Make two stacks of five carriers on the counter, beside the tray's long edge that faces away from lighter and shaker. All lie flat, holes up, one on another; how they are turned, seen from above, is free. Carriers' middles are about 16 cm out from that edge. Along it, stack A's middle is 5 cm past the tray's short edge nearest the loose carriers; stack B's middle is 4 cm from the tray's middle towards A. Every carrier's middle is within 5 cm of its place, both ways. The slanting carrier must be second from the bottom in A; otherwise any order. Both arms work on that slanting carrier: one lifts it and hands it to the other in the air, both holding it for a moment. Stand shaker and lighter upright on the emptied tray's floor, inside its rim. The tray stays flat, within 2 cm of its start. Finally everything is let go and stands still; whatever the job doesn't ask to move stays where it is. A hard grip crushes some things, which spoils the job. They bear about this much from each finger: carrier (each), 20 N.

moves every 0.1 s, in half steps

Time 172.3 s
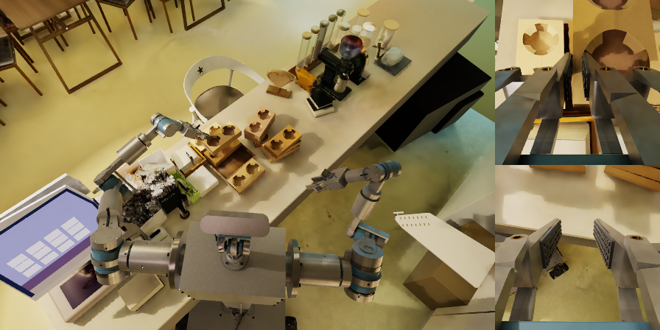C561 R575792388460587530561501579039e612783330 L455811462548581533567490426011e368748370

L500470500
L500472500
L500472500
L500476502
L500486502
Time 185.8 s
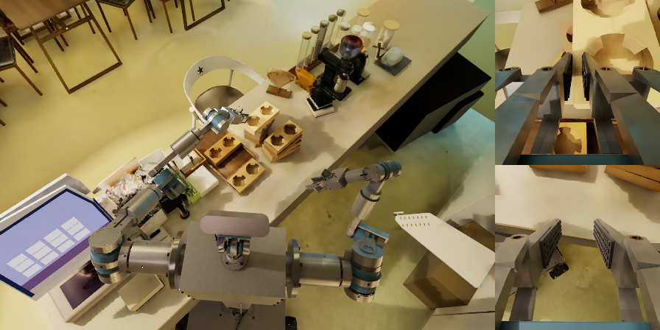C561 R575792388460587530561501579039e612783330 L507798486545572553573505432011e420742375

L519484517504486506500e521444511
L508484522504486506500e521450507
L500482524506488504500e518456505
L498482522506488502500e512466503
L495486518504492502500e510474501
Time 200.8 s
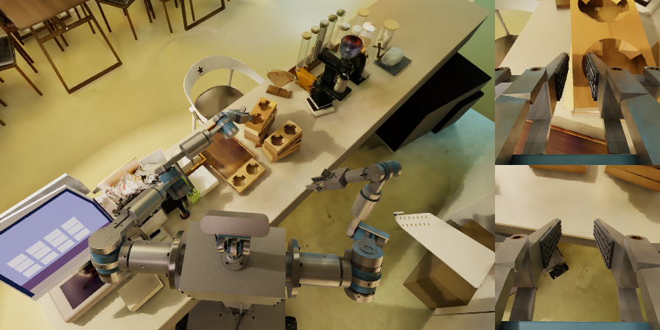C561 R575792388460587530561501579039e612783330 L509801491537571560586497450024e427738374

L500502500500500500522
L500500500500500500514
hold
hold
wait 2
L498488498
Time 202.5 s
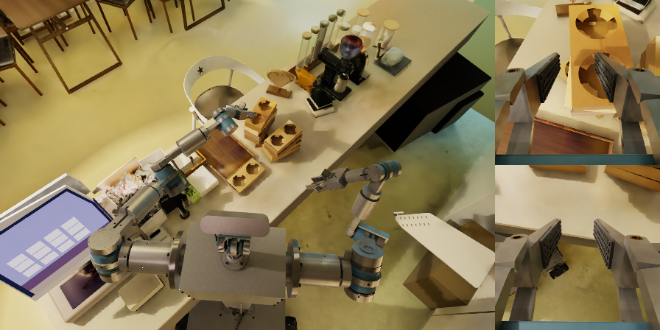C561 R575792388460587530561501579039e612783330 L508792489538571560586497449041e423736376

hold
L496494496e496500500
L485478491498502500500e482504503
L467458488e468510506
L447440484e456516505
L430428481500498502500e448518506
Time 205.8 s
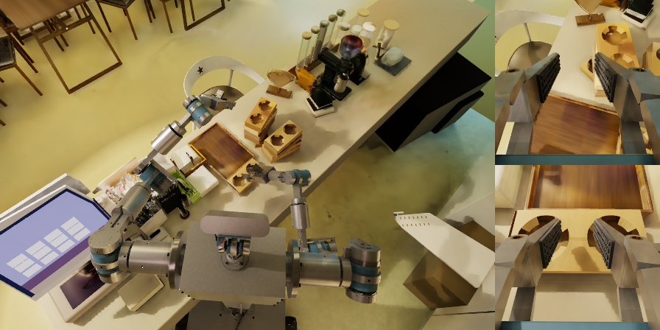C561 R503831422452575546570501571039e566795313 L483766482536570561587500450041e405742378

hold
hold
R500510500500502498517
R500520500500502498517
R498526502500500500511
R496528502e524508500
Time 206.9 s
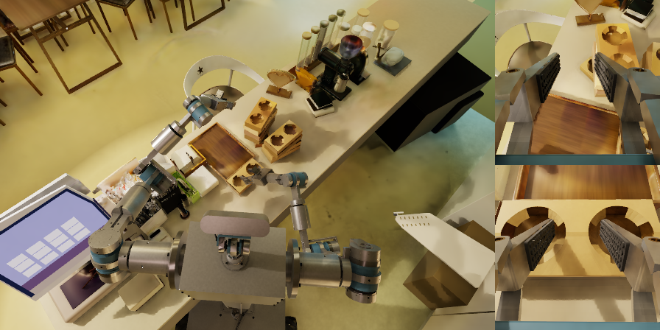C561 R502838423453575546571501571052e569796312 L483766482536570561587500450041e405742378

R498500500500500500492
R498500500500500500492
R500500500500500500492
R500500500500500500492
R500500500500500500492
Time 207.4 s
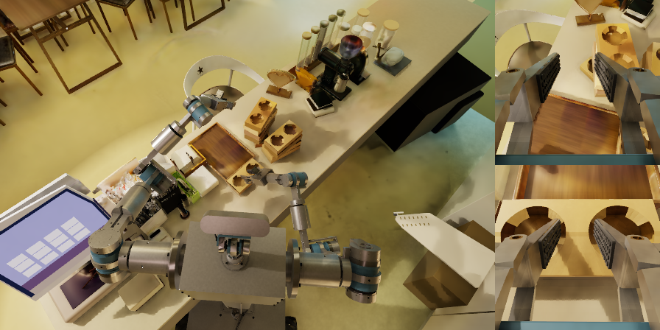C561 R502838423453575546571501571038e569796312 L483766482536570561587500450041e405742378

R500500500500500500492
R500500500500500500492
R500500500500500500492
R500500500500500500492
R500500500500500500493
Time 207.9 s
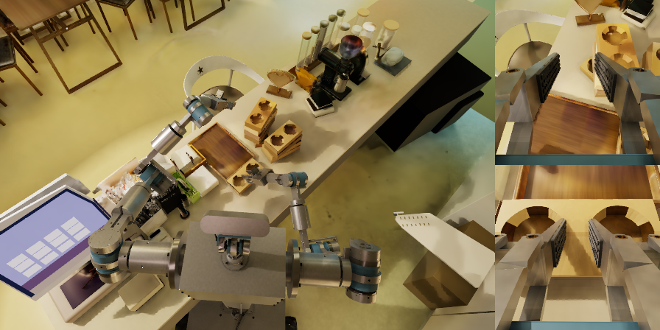C561 R502838423453575546571501571025e569796312 L483766482536570561587500450041e405742378

R500500500500500500495
hold
hold
R500488500500500500507
R500476500
R500474498e517498515
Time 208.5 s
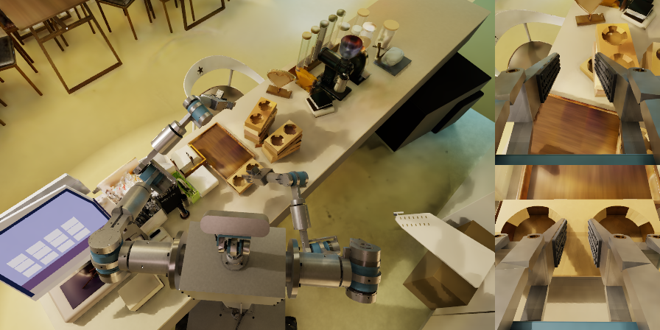C561 R502836422453575546571501571024e569796313 L483766482536570561587500450041e405742378

R500470500e519498519
R502472502
R500470502
R500480500
R500492500
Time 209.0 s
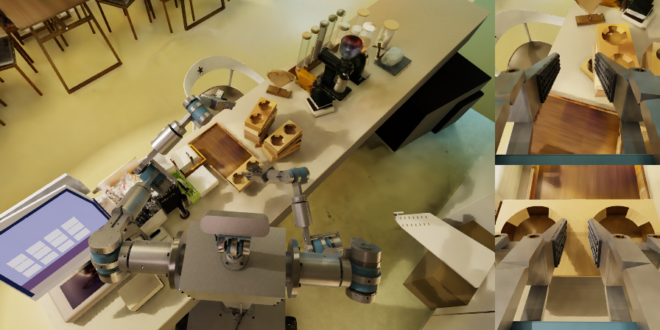C561 R502830422453575546571501571024e571795316 L483766482536570561587500450041e405742378

Re508500503
hold
hold
hold
hold
R503480512e499492516
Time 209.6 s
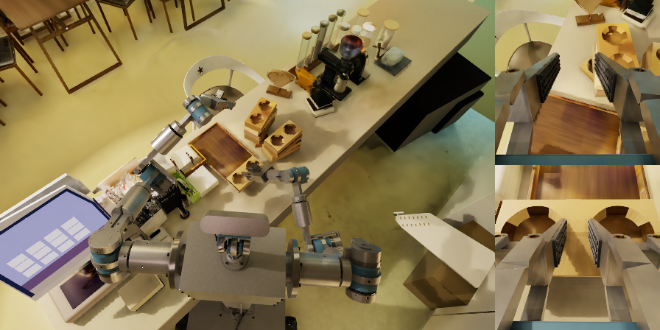C561 R502829423453576546571501571024e571794319 L483766482536570561587500450041e405742378

R509428539500504498500e492470555
R514372561502506498500e485442591
R513340565502504498500e481422604
R512348549500504498500e481418594
R506392528e488442559
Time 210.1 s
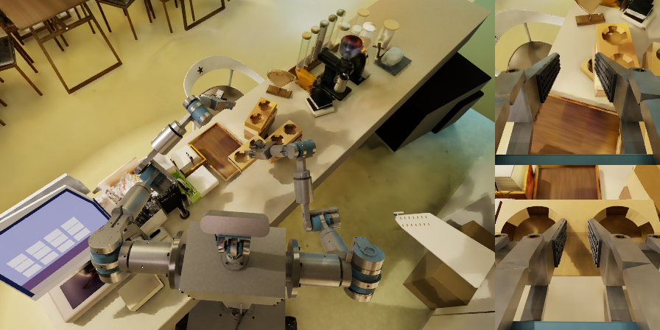C561 R506796436456576548573499568024e568780338 L483766482536570561587500450041e405742378

R501454510e496476522
R502494502
hold
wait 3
R526504522500504500500e510498505
R590512576500514500500e534486522
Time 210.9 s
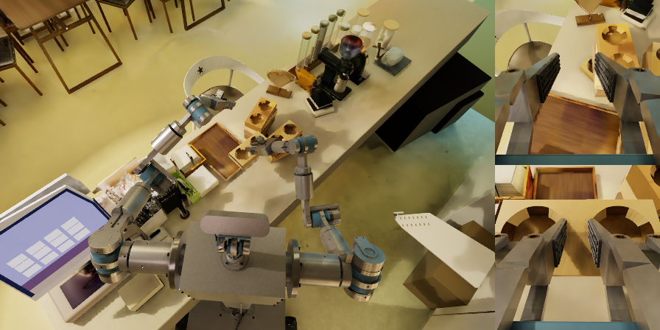C561 R510795440457576548575500566024e569776342 L483766482536570561587500450041e405742378

R660516627500522500500e559472540
R699512642500526502500e574460547
R689504621500526504500e571460539
R630500575502518504500e548472525
R554498528502506502500e519490509
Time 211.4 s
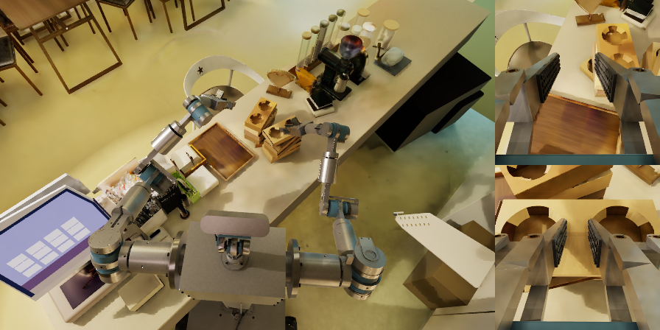C561 R551797468466575557586501551024e584769350 L483766482536570561587500450041e405742378

R508500505
hold
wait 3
R500510498
R500520498
R500518498
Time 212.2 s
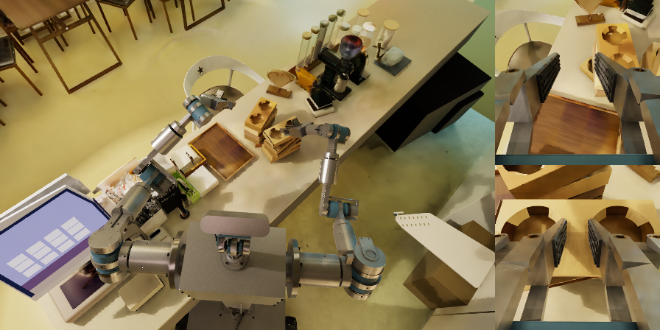C561 R551799468466575557586501551024e584769349 L483766482536570561587500450041e405742378

R500512500
R500510500
R500506500500500500532
R500502500500500500532
R500500500500500500522
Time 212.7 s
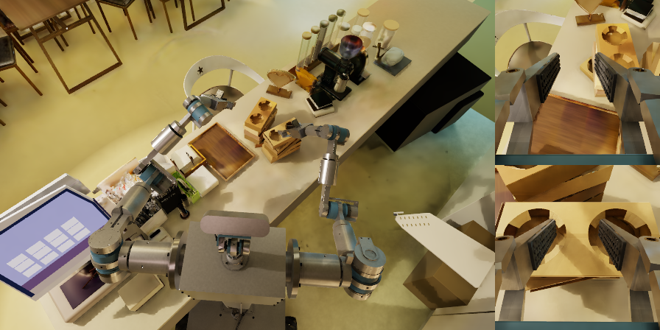C561 R551801468466575556586501551053e584770349 L483766482536570561587500450041e405742378

R500500500500500500505
hold
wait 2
R500488498
R502476496
R504474494
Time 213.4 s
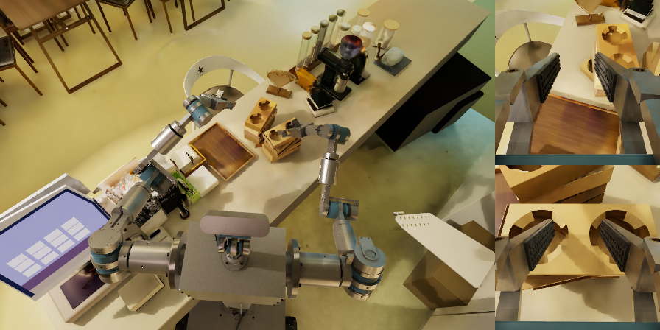C561 R551799467465575556586501552055e584769349 L483766482536570561587500450041e405742378

R504472494
R504478496e488490505
R502480500e486488507
R498478500
R500486500
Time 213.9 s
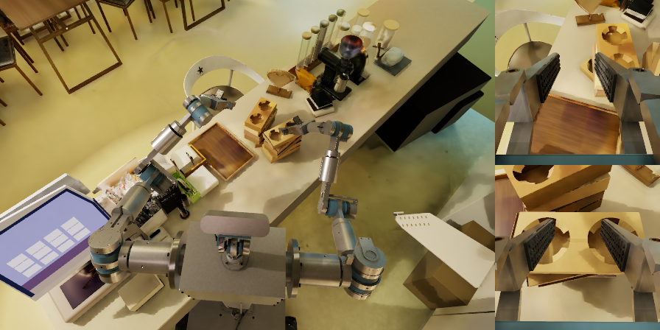C561 R551793466465575556586501552055e582767351 L483766482536570561587500450041e405742378

hold
hold
hold
R488496497502500496500e494502498
R455488483505498490500e483512491
R413478466511496485500e473524482
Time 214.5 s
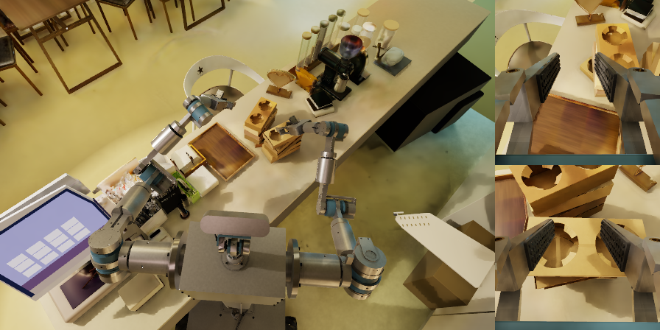C561 R545790464469575559586495552055e580768350 L483766482536570561587500450041e405742378

R388474452515492485500e468530476
R388476448517490487500e472528476
R421484462511492491500e483518483
R467496482504496496500e492506495
R494500496
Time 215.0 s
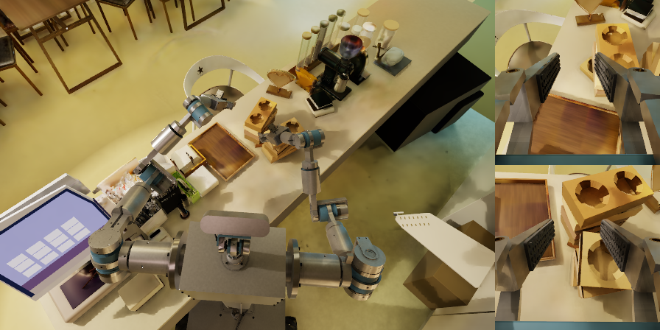C561 R525786455471572563581484556055e575773346 L483766482536570561587500450041e405742378

hold
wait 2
R492508499e500506494
R475532492504498500500e499522482
R451562482506494498500e497542462
R423594463508490497500e494558442
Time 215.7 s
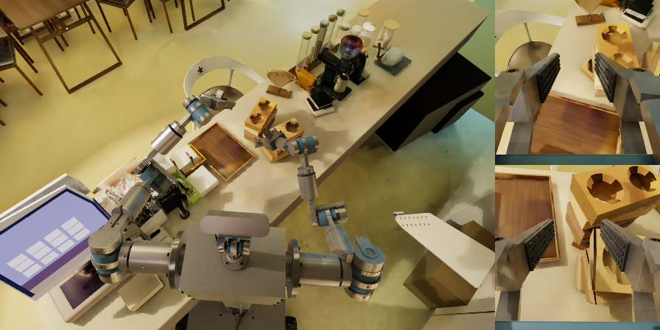C561 R519795453471570565580481557055e575780339 L483766482536570561587500450041e405742378

R396610441510486499500e495568424
R367622411508482503500e493572408
R343620379509476509500e492570394
R325610346507474516500e492566382
R314592315504472522500e491556378
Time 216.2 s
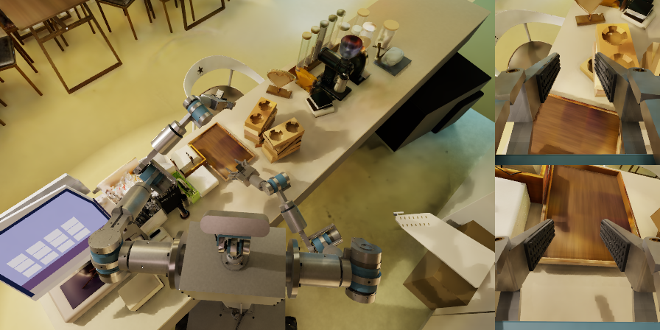C561 R479824423453561563570482570055e573797314 L483766482536570561587500450041e405742378

R315566293502470526500e493544378
R330538284500472528500e496532382
R353512290498476528500e496522394
R380494316496482526500e496512412
R414486358495486520500e497506434
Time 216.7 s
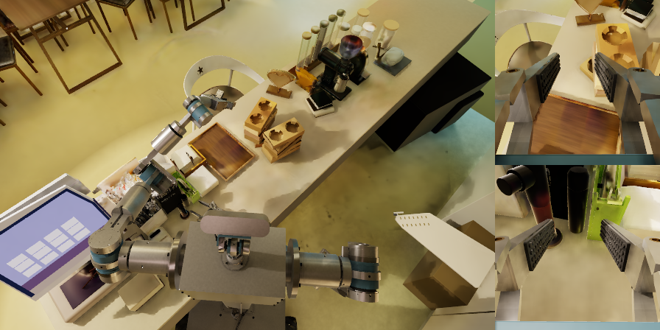C561 R440830371427547550555498583055e572804288 L483766482536570561587500450041e405742378

R450486415497492512500e497502462
R482494469498496506500e499500486
R498498496
hold
hold
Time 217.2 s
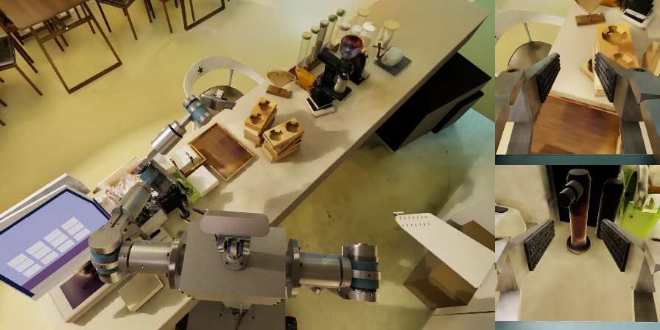C561 R436828364423543547553501585055e571804283 L483766482536570561587500450041e405742378

hold
R490506505
R481510511
R479510514500502498500
R481506513
R481508513
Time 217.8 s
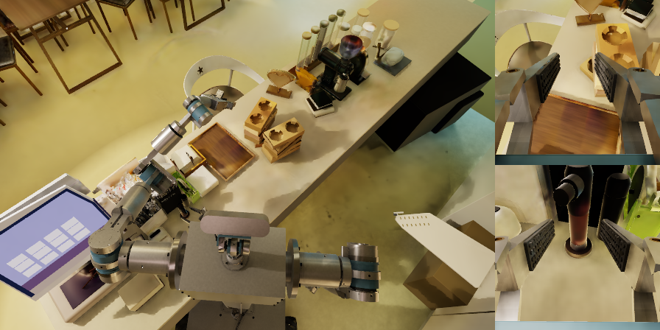C561 R432831367424544548554501584055e567803285 L483766482536570561587500450041e405742378

R479512514
R479510514
R479508512
R481508511
R483508511e492496523
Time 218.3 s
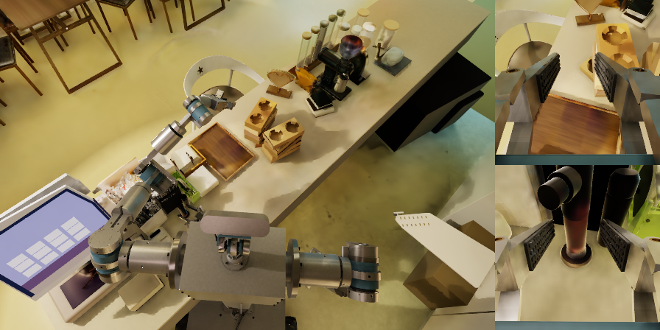C561 R427834370424544548554501584055e563802289 L483766482536570561587500450041e405742378

R490504507500500500495e499498516
R498500502502498500495
R500498500500500500489
R500500500500500500489
R500500500500500500489
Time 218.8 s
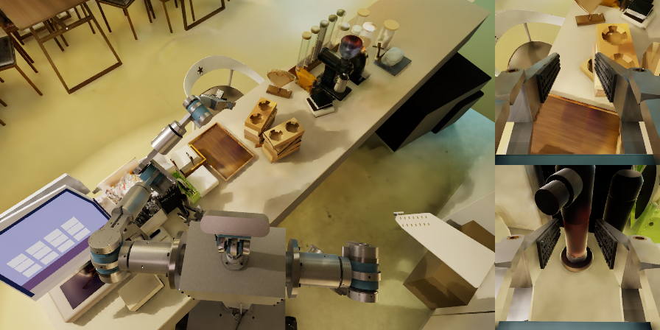C561 R426833371424544548554501584040e563801291 L483766482536570561587500450041e405742378

R500500500500500500489
R500500500500500500489
R500500500500500500489
R500500500500500500489
R500500500500500500492
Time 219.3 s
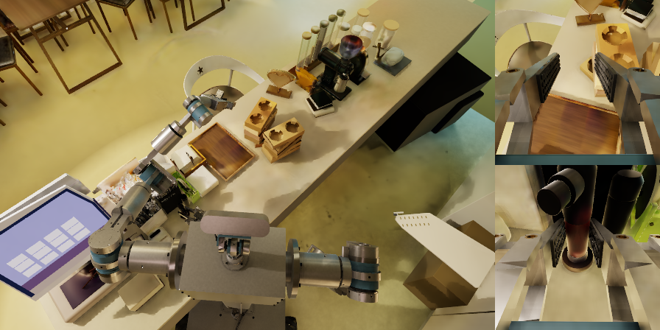C561 R426833371424544548554501584026e563801291 L483766482536570561587500450041e405742378

R500500500500500500495
R500500500500500500495
R502492498500500500505
R504484498
R512482493
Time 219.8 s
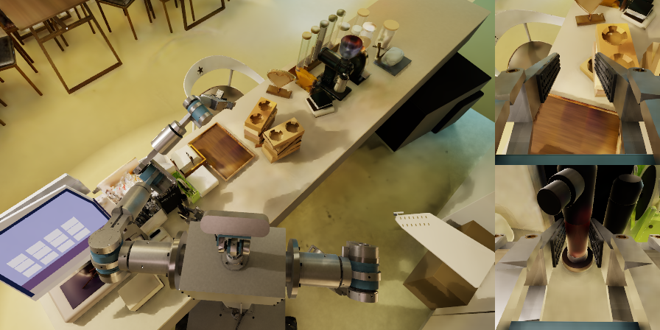C561 R426832370424544547553501585026e563801291 L483766482536570561587500450041e405742378

R515480491
R517482489
R517482489
R517482489
R512488493
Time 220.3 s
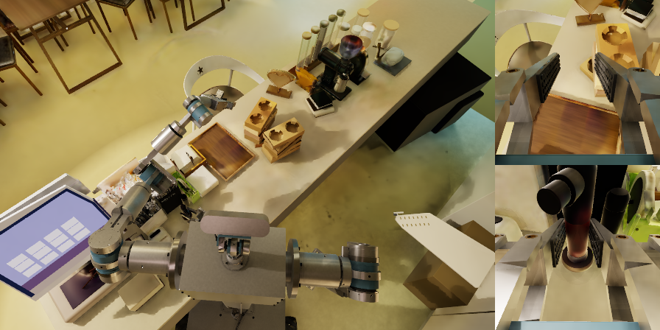C561 R430827367424544547553501585026e566803288 L483766482536570561587500450041e405742378

R504496498
hold
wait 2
R526504522500504500500e512502503
R588510578498512498500e537506509
R662512639496522496500e563510517
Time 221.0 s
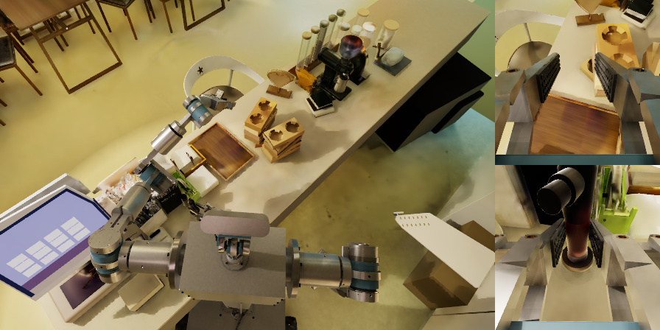C561 R444828378428546552559501581026e572803288 L483766482536570561587500450041e405742378

R717498671498530496500e584508522
R732480666502530494500e588504524
R706468634506524496500e578500520
R634470581506514498500e551498510
R552486528e520498505
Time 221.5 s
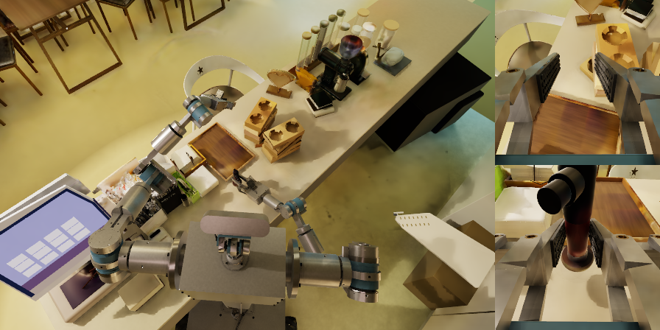C561 R491823411441546566574497568026e589804293 L483766482536570561587500450041e405742378

R508496503
hold
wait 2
R501502512e497498508
R503504540500504502500e488496523
R501504574500508504500e475494540
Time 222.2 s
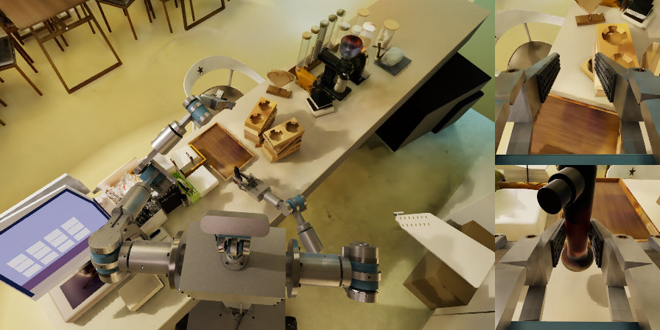C561 R491824417442546567575497566026e588803296 L483766482536570561587500450041e405742378

R501504600500510504500e464488557
R498504616502512504500e455482567
R495504621502512504500e451476572
R490502615500512504500e449470572
R486500605500510504500e449466570
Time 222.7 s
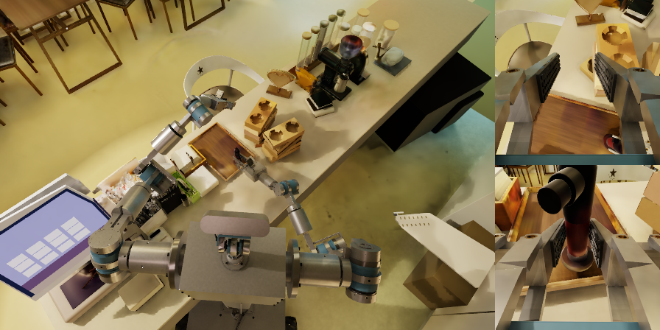C561 R491827446448544573582500558026e577798313 L483766482536570561587500450041e405742378

R480500588500508502500e452464562
R479500570500506502500e460466551
R482498549500504502500e469472538
R488498527e481484521
R493498511e493494509
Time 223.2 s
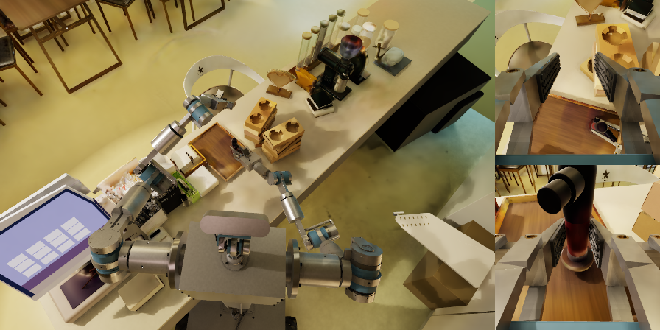C561 R487828460451544575584501554026e569791323 L483766482536570561587500450041e405742378

hold
hold
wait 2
R500512498
R502522498
R500518500
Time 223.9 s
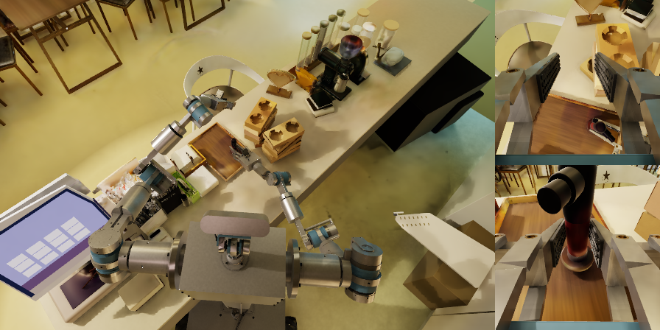C561 R486829460451544575584501554026e568791323 L483766482536570561587500450041e405742378

R500508500
R500506500
R500506500
R500506500
R502504500500502498528
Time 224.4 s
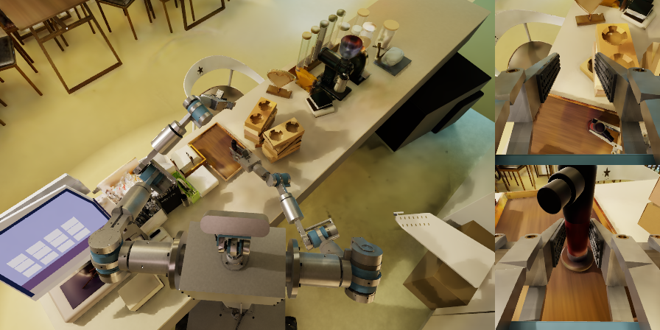C561 R487831460451544575584501554030e569791323 L483766482536570561587500450041e405742378

R500502500500502498528e508500505
R500502500500500500520e513500509
hold
hold
hold
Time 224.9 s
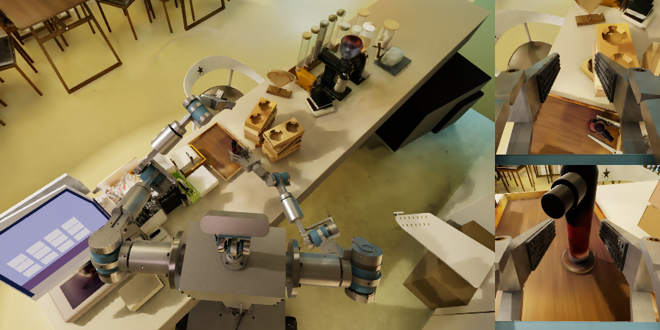C561 R486831460451544575584501554053e570791324 L483766482536570561587500450041e405742378

hold
R505492492
R511484483
R513486481
R513488481
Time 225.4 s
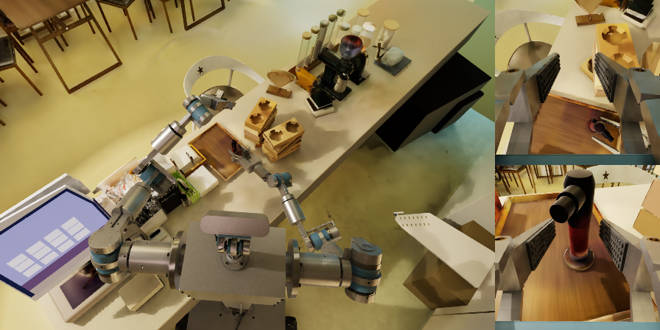C561 R488827457451543576584501554053e571793321 L483766482536570561587500450041e405742378

R511490485
R511488485
R511486481
R513486481e521510490
R513486481e524508492
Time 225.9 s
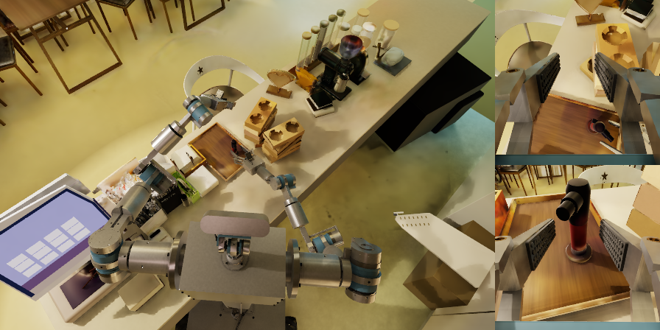C561 R490824453451543576584502554053e573795317 L483766482536570561587500450041e405742378

R511488485
R505496492
hold
hold
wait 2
R491504493502500500500e500502496
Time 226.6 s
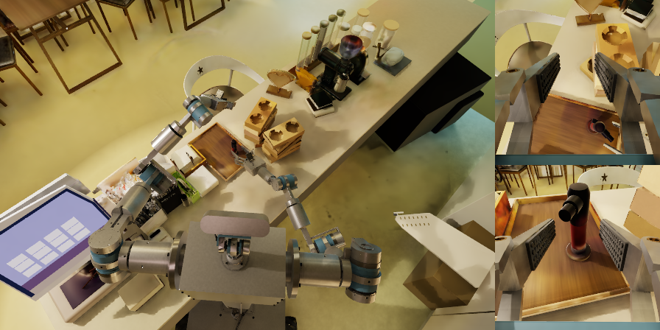C561 R491823451451543576584501554053e575797315 L483766482536570561587500450041e405742378

R468514470508498499500e502510478
R435526436516494501500e503520454
R398526393520488505500e503526436
R365516347523480510500e507526423
R342502307525472516500e508524417
